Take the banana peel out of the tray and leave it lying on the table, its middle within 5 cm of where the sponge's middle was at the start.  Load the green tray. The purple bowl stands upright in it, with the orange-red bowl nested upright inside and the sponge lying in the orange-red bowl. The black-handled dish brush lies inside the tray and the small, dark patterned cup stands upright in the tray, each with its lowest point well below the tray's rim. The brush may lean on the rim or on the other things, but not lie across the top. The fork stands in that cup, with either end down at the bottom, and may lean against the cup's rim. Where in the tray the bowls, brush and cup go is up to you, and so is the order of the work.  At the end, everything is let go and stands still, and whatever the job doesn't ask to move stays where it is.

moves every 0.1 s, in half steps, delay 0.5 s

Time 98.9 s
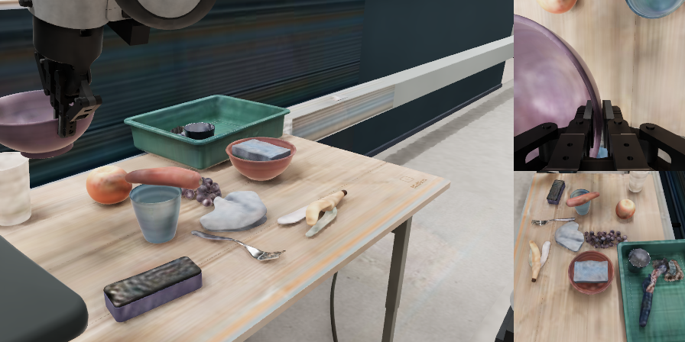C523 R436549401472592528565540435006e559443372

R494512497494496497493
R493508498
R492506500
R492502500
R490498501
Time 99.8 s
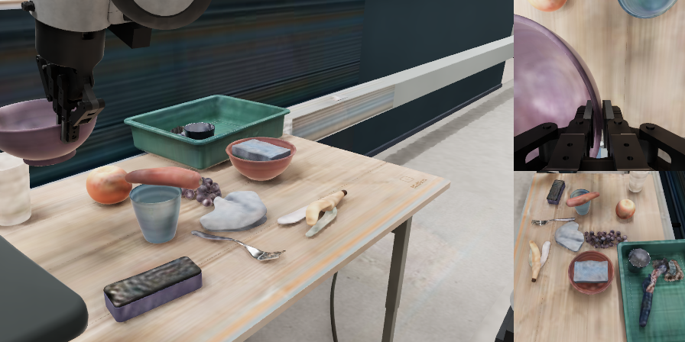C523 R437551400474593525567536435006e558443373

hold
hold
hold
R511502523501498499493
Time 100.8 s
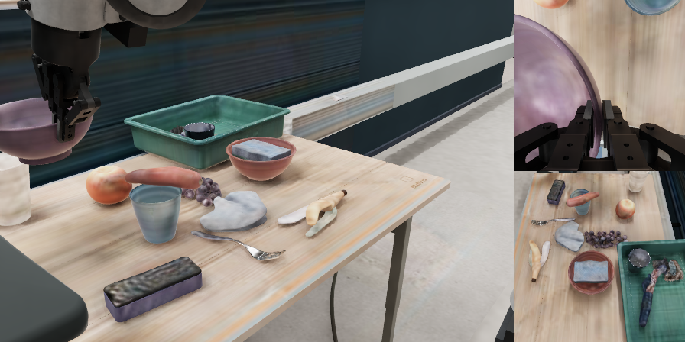C523 R436551401473593525568536436006e558444374

R548508578500494503493
R548506578501492501493
R548504578501492501493
R548504578501494504493
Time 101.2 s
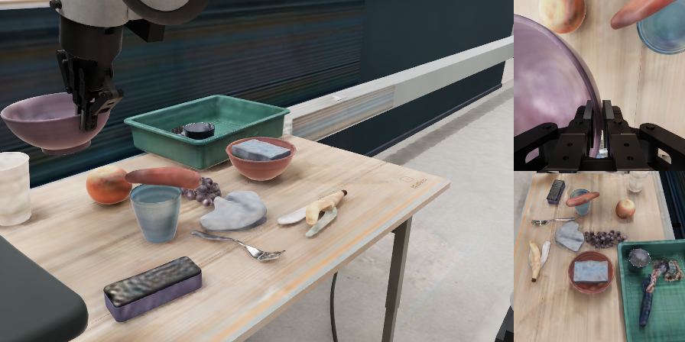C523 R440552415474594523570535438006e559444377

R548506578501494504493
R547508580501494504493
R546510578500494503493
R544510577500492503493
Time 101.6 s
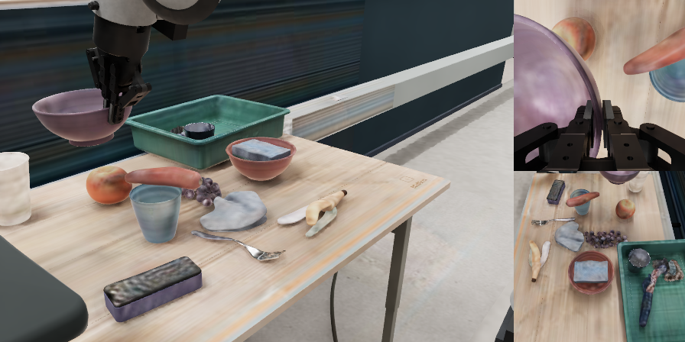C523 R446553428473594522572535440006e560444381

R541510577500492503493
R537508578503492503493
R533508580503494503493
R530508582501494504493
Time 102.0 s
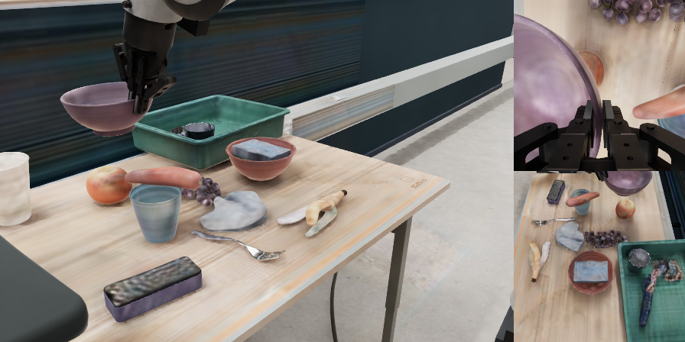C523 R452554442472594522574535442006e562444385

R527506582500494503493
R526506587501494504493
R526508589501494501493
R526508587501494501493
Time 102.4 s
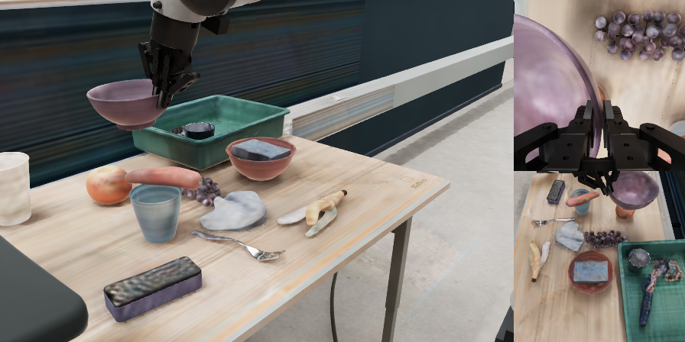C523 R459555455472594520576535445006e564445389

R526508587500494503493
R527508585499494501493
R527508585499492501493
R529508587500492500493
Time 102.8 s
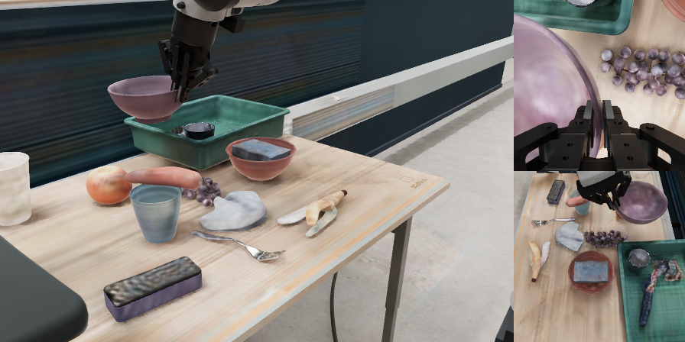C523 R465556468470594520577535447006e565446394

R527508588500494500493
R526508587500494500493
R524506588499494501493
R524506588499494501493
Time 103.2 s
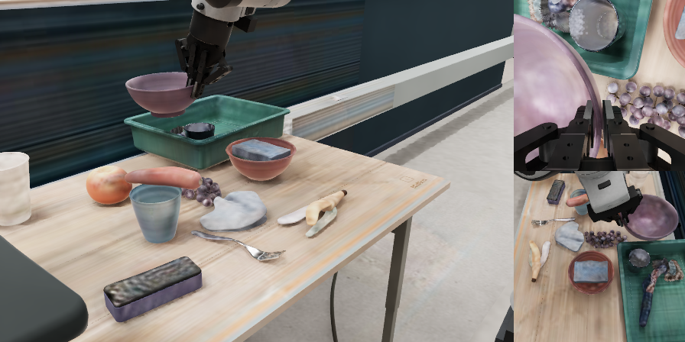C523 R471557482469593519579536450006e566449400

R526506589499494501493
R526508589499492501493
R524508591499492501493
R524508591500494503493
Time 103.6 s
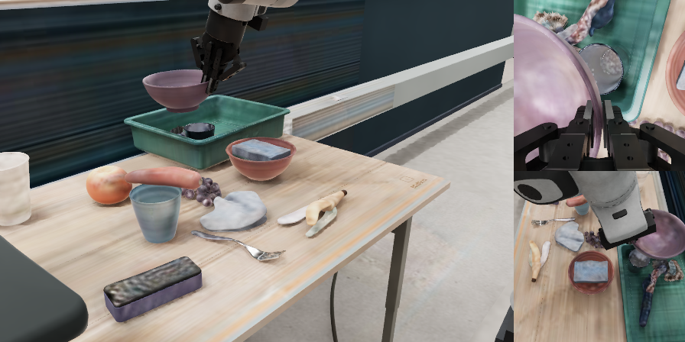C523 R476559495469593518580536453006e568452407

R523508592500494503493
R523508592500494503493
R523506592499494501493
R523508592500494500493
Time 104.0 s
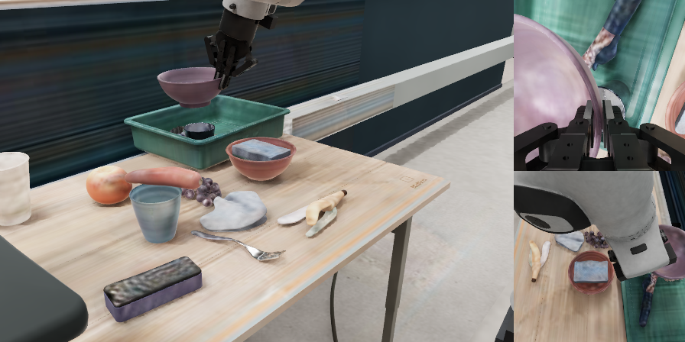C523 R482560509469593517582535455006e569457414

R523510595501492501493
R523512595501492501493
R519530585501494501493
R515546575
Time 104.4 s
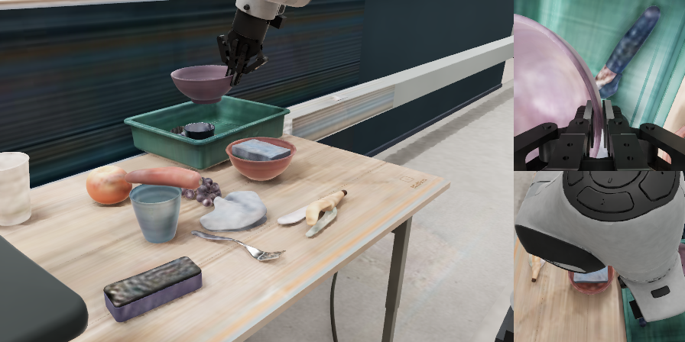C523 R488561522468593516583536458006e570464421

R505570551
R497588531
R493590518
R490580513
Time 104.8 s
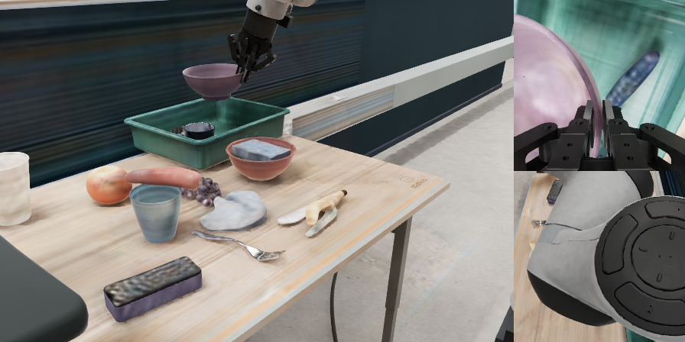C523 R493562535467593514585536461006e571472427

R487568510
R484556507
R482552501
R483532503506498497493
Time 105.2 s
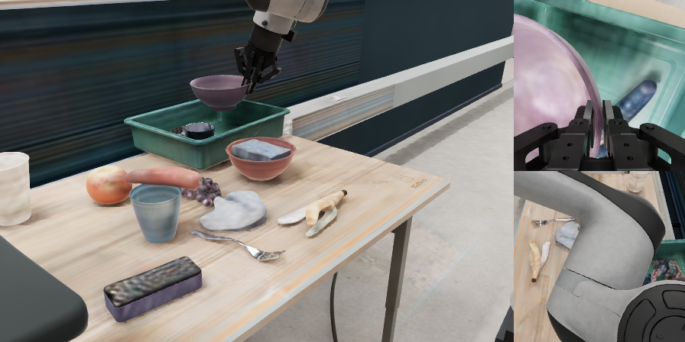C523 R496573541466593513585536461006e571482433

R484516504506498497493
R489500508506498497493
R490494510506498497493
R491494508506500497493
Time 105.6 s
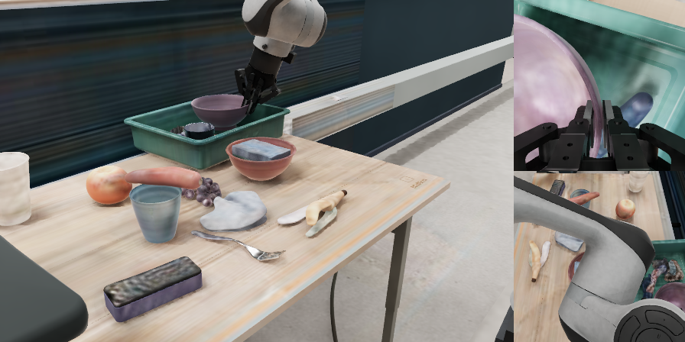C523 R495585541466593512585536461006e570488435

R493496507506500497493
R494500506
R499502504
R501502504503500497524
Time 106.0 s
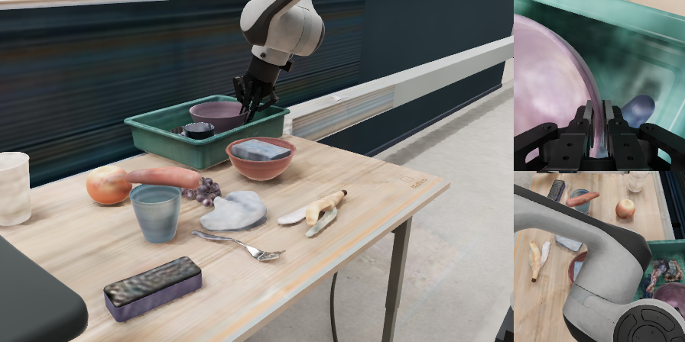C523 R494589541465593512585536461006e569491436

R503502503501502499524
R503502503501502499524
R504502501499502499512
R504502499
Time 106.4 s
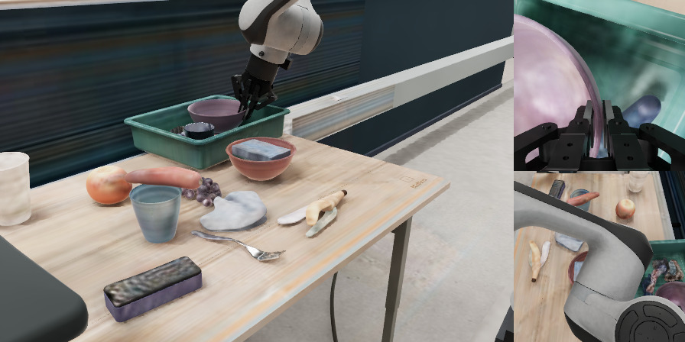C523 R493588541465593513585537463006e569491436

R503502497
hold
hold
hold
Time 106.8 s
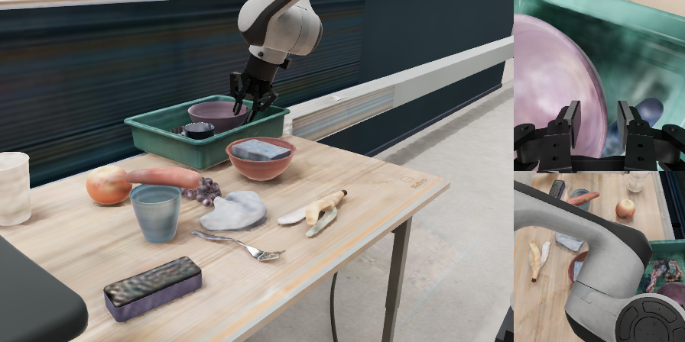C523 R493588542466593514585537464030e569491436

hold
hold
R509474497
R517450495
